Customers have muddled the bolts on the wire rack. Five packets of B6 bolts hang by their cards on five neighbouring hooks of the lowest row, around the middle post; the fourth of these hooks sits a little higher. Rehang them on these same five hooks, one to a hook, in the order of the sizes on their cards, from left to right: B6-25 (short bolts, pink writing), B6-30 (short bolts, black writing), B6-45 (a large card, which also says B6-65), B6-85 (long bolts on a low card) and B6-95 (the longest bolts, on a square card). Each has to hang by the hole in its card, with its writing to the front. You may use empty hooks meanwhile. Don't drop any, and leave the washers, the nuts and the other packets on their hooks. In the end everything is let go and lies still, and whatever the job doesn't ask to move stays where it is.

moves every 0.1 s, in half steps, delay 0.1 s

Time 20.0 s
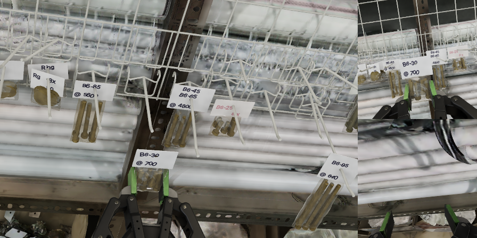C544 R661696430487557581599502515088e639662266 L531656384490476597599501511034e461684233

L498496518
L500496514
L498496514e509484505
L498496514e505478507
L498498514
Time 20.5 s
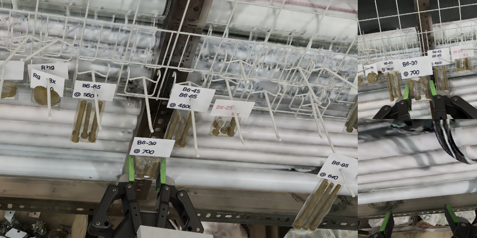C544 R661696430487557581599502515088e639662266 L530655388490476597599501511034e464681234

L499498508
L502496502
L502496500
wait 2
L501500508
L500504516
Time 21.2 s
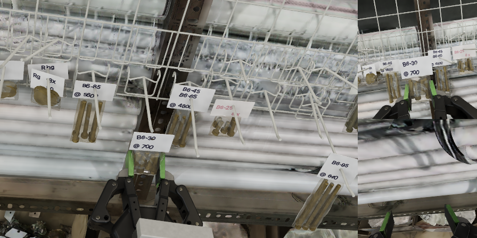C544 R661696430487557581599502515088e639662266 L530655389490476597599500511034e466678235

L499504524
L499500526
L498498534e539486513
L495500540e543486515
L495502540
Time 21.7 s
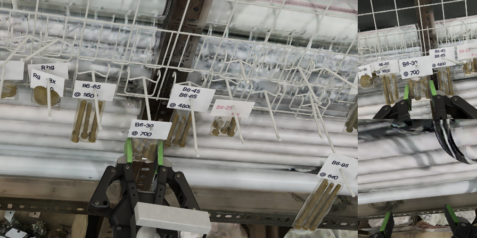C544 R661696430487557581599502515088e639662266 L529656397490476597599500511034e473678237

L500498520
L501498512
L501500512
L498502518
L498500520
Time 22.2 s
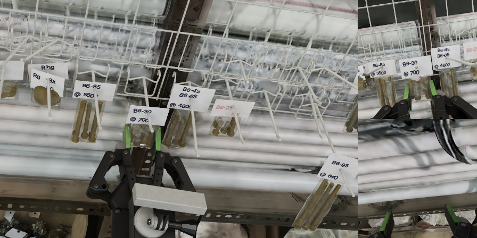C544 R661696430487557581599502515088e639662266 L528657402490476597599500511034e480677240

L500498514
L501498512e511492507
L501498512e511490509
L501500510
L499500506
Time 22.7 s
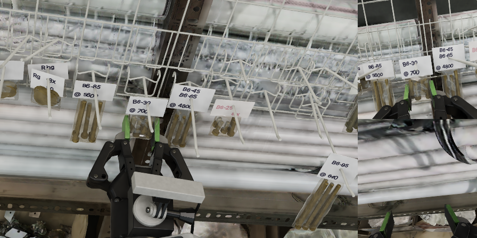C544 R661696430487557581599502515088e639662266 L528656406489476597599500511034e484676241

hold
hold
hold
L502500500500500502514
L502502500500500502513
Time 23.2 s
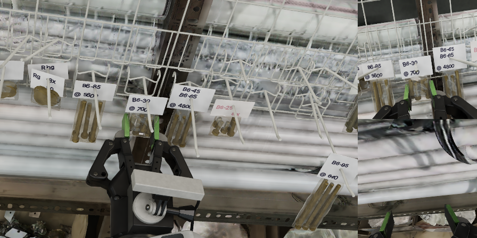C544 R661696430487557581599502515088e639662266 L528656406490476597599501511034e485676242

L500502500500500500513
L500502500500500500507
L503504476
L505506452
L500506434
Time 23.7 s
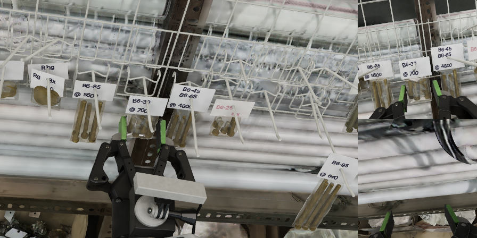C544 R661696430487557581599502515088e639662266 L529657402490476597599501510047e480676240

L492506433
L471502456498494500500
L455500475498490500500
L446502494498490498500
L452502498498492498500
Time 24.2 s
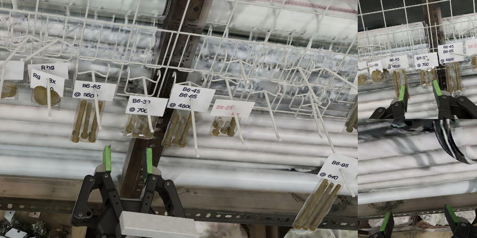C544 R661696430487557581599502515088e639662266 L523657392486477596599501515047e463677236

L460500501498492500500e474494501
L474500501e475486503
L485500506
L486500515
L488500519500498500500
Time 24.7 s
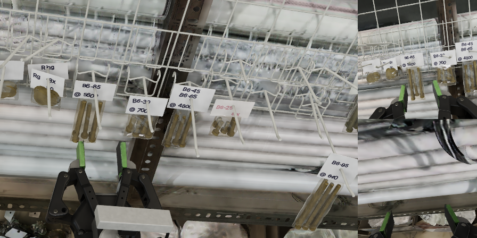C544 R661696430487557581599502515088e639662266 L515657392482478596598501519047e459676236

L492500515
L495498511
L495500511e505484507
L492500515e507482507
L495502511
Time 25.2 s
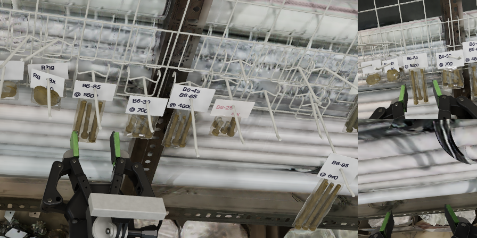C544 R661696430487557581599502515088e639662266 L513657396481478596598501520047e462675236

L498498504
hold
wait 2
L496510520500498500500
L491522539
L490518555
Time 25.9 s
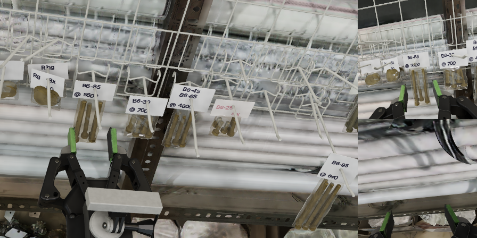C544 R661696430487557581599502515088e639662266 L511659400480478595598501521047e466673238

L494504556
L499496530500500500460
L501500508500500500460
L505500494500502498460
L500500496500500498466
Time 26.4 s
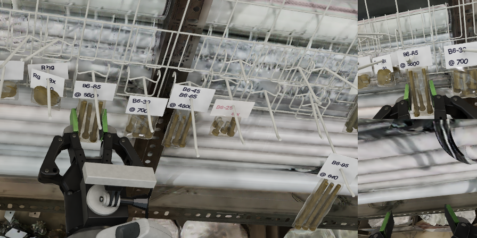C544 R661696430487557581599502515088e639662266 L511660407480478595598500520032e477671241

L496496498500498500468
L498492498500498500468
L505492470500500500468
L510494447
L511498425
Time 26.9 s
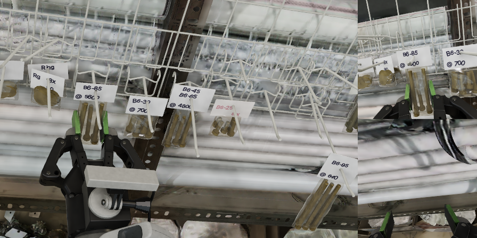C544 R661696430487557581599502515088e639662266 L512659403480478595598501521032e472672239

L507502422
L503500458
L504498462
L505498454e439502501
L514496429e411506504
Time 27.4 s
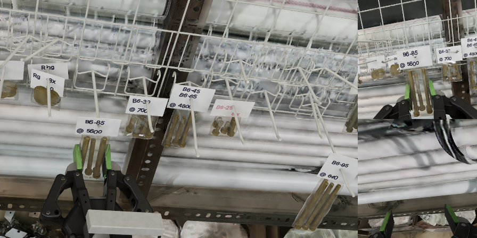C544 R661696430487557581599502515088e639662266 L514659389479478595598501521031e453675236

L515498419
L507502459
L528500487
L552500500
L577498499500502498490
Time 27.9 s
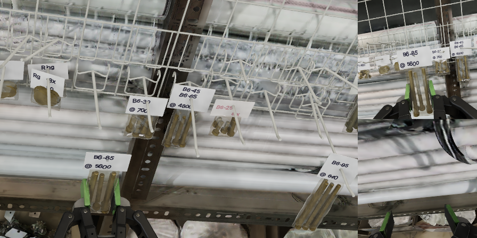C544 R661696430487557581599502515088e639662266 L519659378480478595598501521031e442676237

L572498504
L569500510
L546500505
L548498505
L556500504498502500490
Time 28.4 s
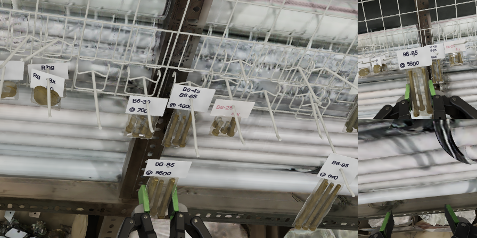C544 R661696430487557581599502515088e639662266 L536659379481478596598500520031e460670238

L576500507
L547498509
L545500507
L556500500
L574498504498502498490
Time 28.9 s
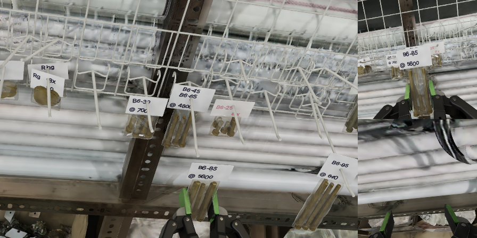C544 R661696430487557581599502515088e639662266 L550659380482478596598501518031e470667241

L549498512
L545498509
L556500500
L574498504
L559500527e562508523
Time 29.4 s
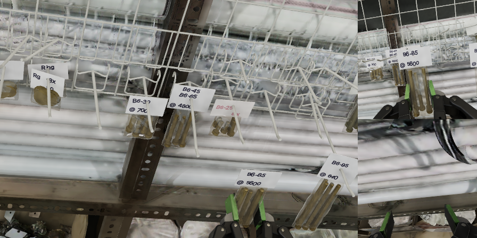C544 R661696430487557581599502515088e639662266 L565659382483479596599500517031e481665245

L541500533498500500490e550508520
L522498521
L508496517
L500498520
L499500526
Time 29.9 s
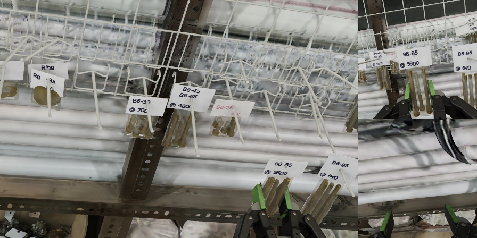C544 R661696430487557581599502515088e639662266 L572659388483480596598500517031e491666250

L502498520
L503496512
L501496512
L500496516
L502496516
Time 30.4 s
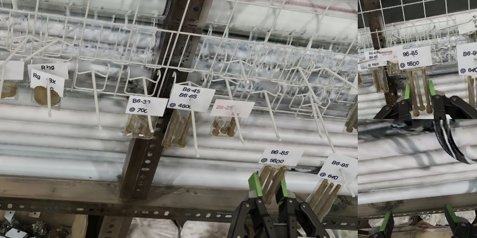C544 R661696430487557581599502515088e639662266 L572659393483480596598500518031e494666251

L503496510
L502496504
hold
hold
hold
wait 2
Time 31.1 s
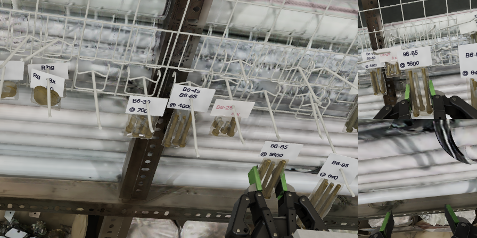C544 R661696430487557581599502515088e639662266 L572659395483480596598500517031e495666252

hold
hold
L499498510502502502490
L497498522502502504490
L497500530
L497500526
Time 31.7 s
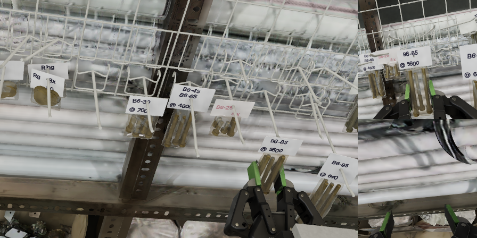C544 R661696430487557581599502515088e639662266 L572659399484479596599502516031e496666253

L499500528
L498500532
L498502536
L500500520
L501500510
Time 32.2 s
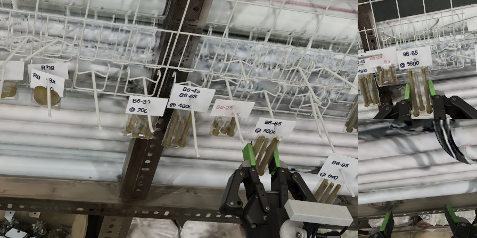C544 R661696430487557581599502515088e639662266 L571659406484479597599502516031e501666256

L501500510
L498502518
L500502520
L502500514
L501500512e514512504
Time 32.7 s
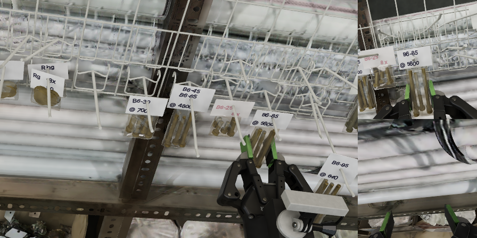C544 R661696430487557581599502515088e639662266 L570659409484479597599502516031e503666258

L501500512e514514504
L499502508
hold
hold
hold
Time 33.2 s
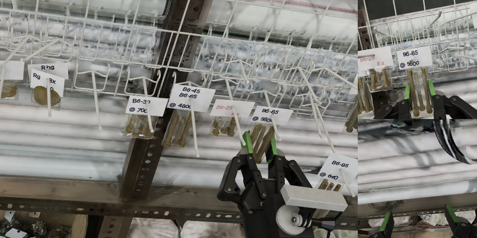C544 R661696430487557581599502515088e639662266 L571659411485479596599502516031e504667258

hold
hold
L498502500502500500514
L498506500502500500513
L500506502500500500513
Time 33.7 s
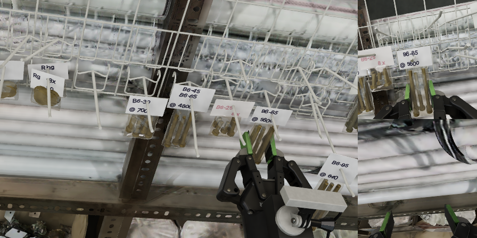C544 R661696430487557581599502515088e639662266 L570659411484478596599502516034e504668258

L502504502500500500507
L503504472
L509506441
L506506446
L491504457
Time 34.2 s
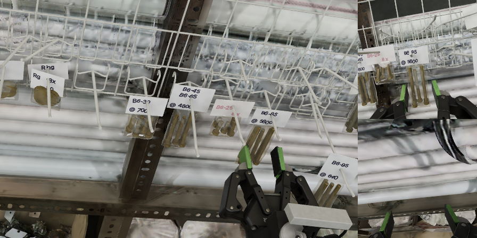C544 R661696430487557581599502515088e639662266 L572660403485477596599502516045e501669255

L482504466498498500500
L464500466498494498500
L448498476500492498500
L450500498500494500500e484512484
L473500503e495512489
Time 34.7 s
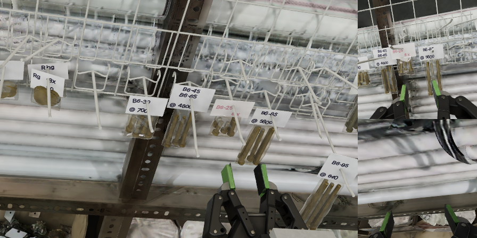C544 R661696430487557581599502515088e639662266 L562660396479478595598501521045e493668249

L477476507500498500500
L470454517500496498500
L478466518
L497496508
L504506498
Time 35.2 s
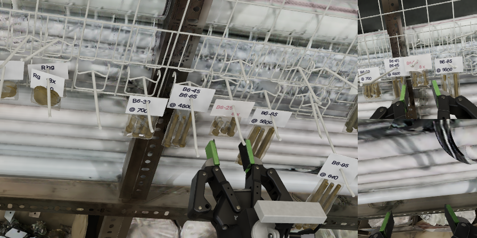C544 R661696430487557581599502515088e639662266 L557654399478478595597500523045e492668249

hold
hold
hold
L496502520500504500500
L493502541500506500500
L490500553
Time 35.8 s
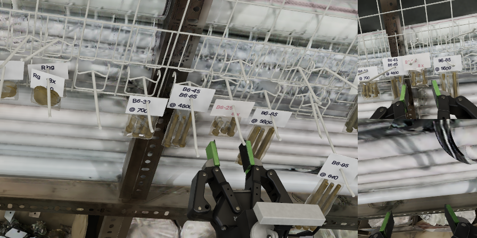C544 R661696430487557581599502515088e639662266 L556654402479478595598500521045e494668250

L492498549
L499498524500500500460
L501500506500502500460
L505500494500502500460
L500500496500500500468
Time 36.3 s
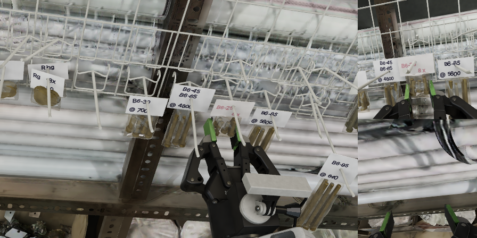C544 R661696430487557581599502515088e639662266 L556654409480478595598500520031e498668253

L498496498500500500469
L498492496500500500469
L504494468
L506498444
L507502424
